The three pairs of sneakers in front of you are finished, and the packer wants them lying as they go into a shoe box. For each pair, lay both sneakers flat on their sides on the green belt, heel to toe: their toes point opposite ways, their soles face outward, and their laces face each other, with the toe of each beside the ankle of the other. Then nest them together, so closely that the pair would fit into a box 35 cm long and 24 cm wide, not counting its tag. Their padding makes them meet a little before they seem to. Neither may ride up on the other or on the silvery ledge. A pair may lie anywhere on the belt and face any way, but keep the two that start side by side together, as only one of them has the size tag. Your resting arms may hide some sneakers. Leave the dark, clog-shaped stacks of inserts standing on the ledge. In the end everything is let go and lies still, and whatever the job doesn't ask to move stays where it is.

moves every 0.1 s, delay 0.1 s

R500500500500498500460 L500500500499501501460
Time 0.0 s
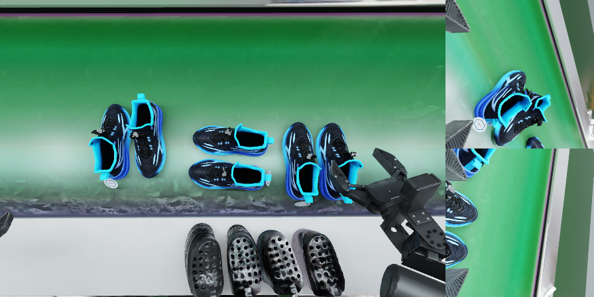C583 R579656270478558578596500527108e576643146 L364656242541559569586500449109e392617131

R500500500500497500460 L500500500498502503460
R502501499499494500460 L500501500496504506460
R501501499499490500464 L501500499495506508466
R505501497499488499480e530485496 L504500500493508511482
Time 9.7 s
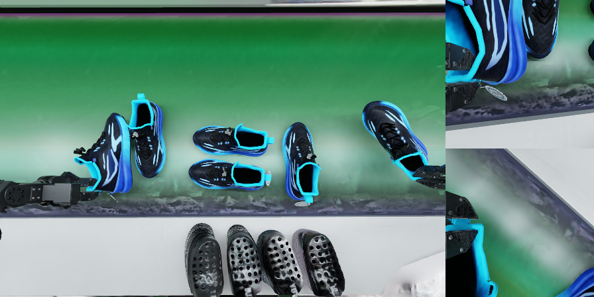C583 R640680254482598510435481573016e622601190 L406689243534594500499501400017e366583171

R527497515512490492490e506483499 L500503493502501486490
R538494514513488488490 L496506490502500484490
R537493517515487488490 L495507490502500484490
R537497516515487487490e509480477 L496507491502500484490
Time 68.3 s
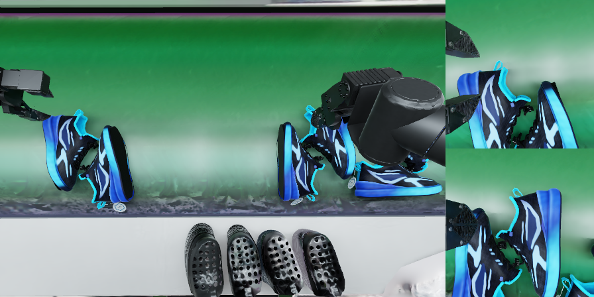C583 R564668289500600499515499401000e602561229 L378668300500600499495499400053e384570222

R484505474501503500500
R480507467499503500500
R486505478
R487507479500502501500
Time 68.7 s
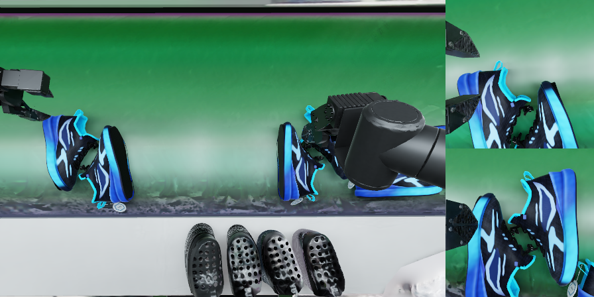C583 R557670278500600500511500401000e602561229 L378668300500600499495499400053e384570222

R485511474500503500500
R481514467499503500500
R487509479
R486511479499501500500
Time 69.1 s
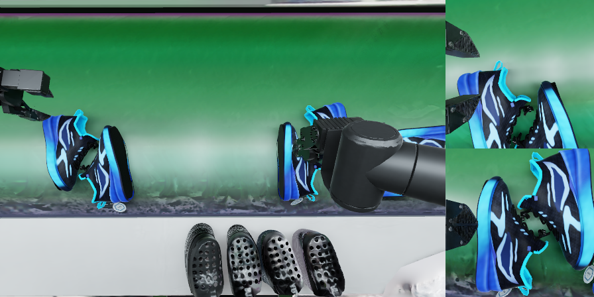C583 R551674269500600500507500400000e602564230 L378668300500600499495499400053e384570222

R484514476499503500500
R481517468498503500500
R487512478
R487514479499501501500
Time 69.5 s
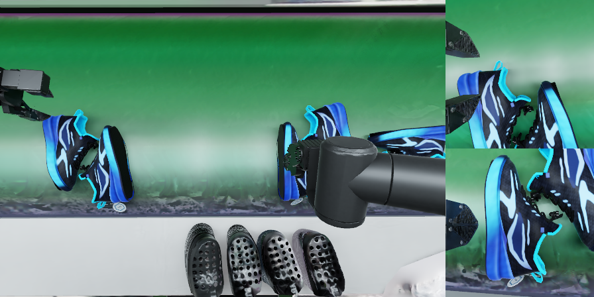C583 R546679260500600500503500400000e600569232 L378668300500600499495499400053e384570222

R485518477500502500500
R483521469498503500500
R488513480
R492519486
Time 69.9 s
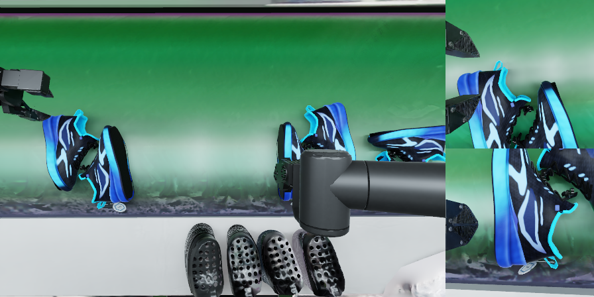C583 R540685251500600500500500400000e597576235 L378668300500600499495499400053e384570222

R493528488
R495526485499501500500
R498528491
R501534496e491515504
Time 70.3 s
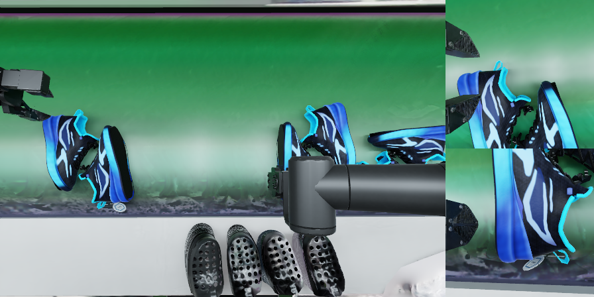C583 R537694247499600501500501400000e595583236 L378668300500600499495499400053e384570222

R503527496e493510504
R508518496
R508515499
R512511497
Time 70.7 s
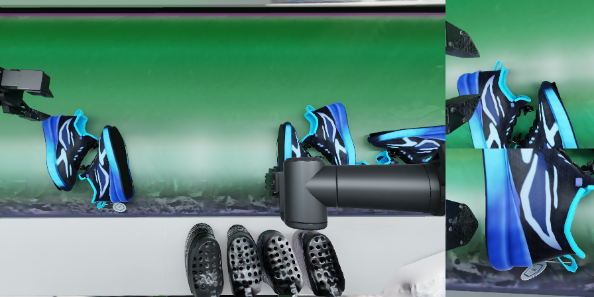C583 R537702247499600501500501400000e593586237 L378668300500600499495499400053e384570222

R515505497
R516501498
R515500498
R514500498
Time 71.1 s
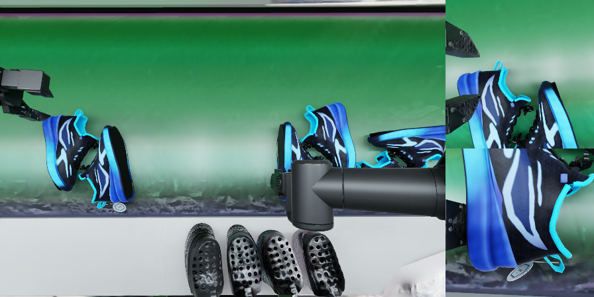C583 R542705247499600501500501400000e596586235 L378668300500600499495499400053e384570222

R514501498
R512501498
R510501499
R508501499
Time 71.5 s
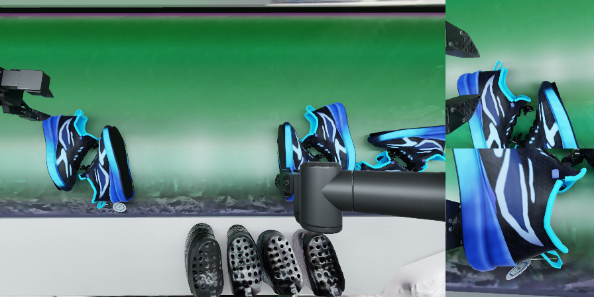C583 R546704247498600500500500400000e599585233 L378668300500600499495499400053e384570222

R506501499
R502500499
R499499499
R495489500
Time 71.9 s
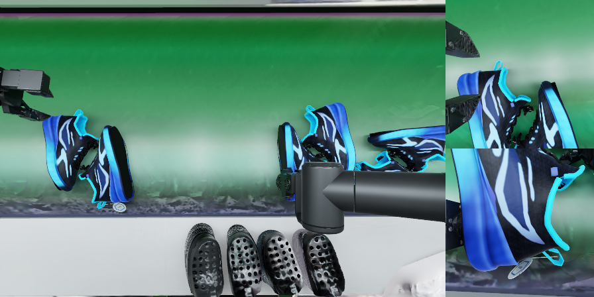C583 R546704247499600500500500400000e599584233 L378668300500600499495499400053e384570222

R492479500
R492463502
R494453502
R496444504
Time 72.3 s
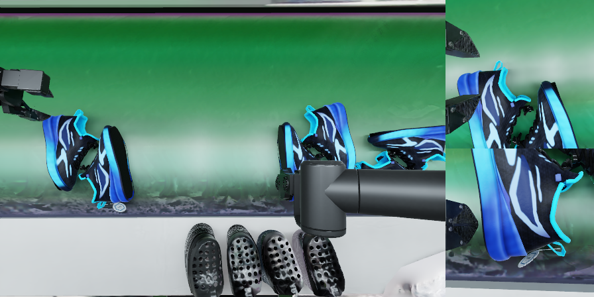C583 R544696246500600499500499400000e599581233 L378668300500600499495499400053e384570222

R497441504
R498446505
R499453504
R500467503
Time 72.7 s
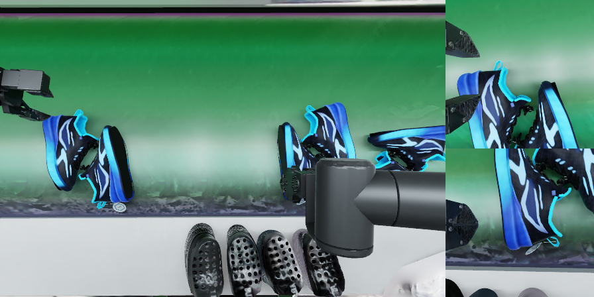C583 R543675246499600499500499400000e601569231 L378668300500600499495499400053e384570222

R499478503e498477497
R500490500500501500540e497484499
R502497502500501499540
R502501500499500499540
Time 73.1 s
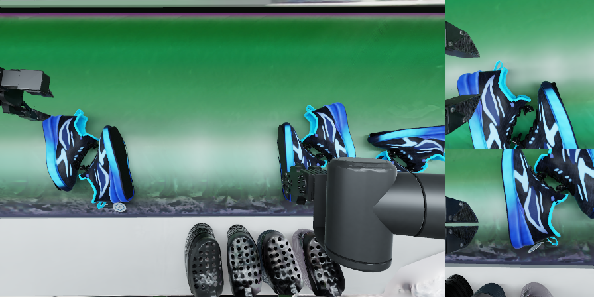C583 R542665247499600500499500400015e602561229 L378668300500600499495499400053e384570222

R502501500499500500529
R501500499500501500517
R501500499500501500509
hold
